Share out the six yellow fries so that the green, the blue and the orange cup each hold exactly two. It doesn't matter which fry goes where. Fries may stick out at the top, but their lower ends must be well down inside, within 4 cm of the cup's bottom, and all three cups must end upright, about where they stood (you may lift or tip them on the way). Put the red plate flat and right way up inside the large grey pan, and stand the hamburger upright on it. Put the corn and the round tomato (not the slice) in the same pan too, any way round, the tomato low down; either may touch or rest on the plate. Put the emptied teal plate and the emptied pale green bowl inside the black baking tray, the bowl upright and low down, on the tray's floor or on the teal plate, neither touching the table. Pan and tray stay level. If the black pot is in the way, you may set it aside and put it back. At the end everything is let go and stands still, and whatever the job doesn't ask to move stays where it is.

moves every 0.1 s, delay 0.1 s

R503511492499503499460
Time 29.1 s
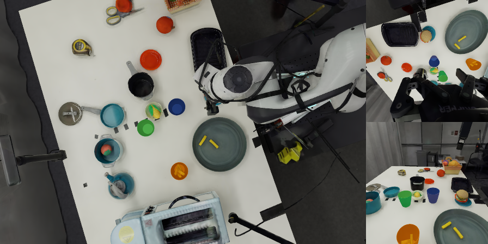C585 R522764298483598506513508401089e643660316

R505522485497507498460
R510543470494515495460
R513559457491522492460
R515571448489529489466
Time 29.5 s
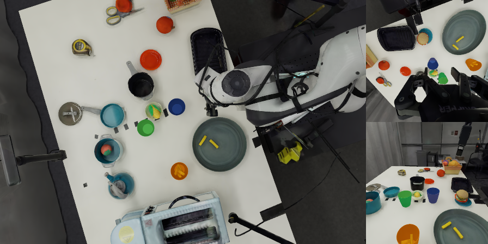C585 R524771294487599504505504400063e639660315

R515577445488534487476
R514579445489538485486
R513579446490540483495
R512579446492539482500
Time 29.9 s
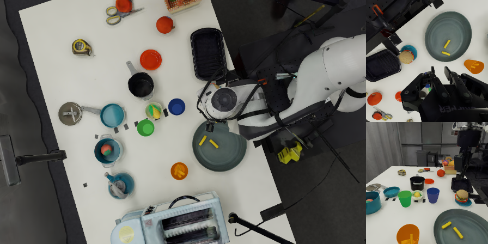C585 R531792278500600494472495404034e624661310

R510578445493538482500
R507572449495532484500
R504566454497526487500
R500551467498518491500
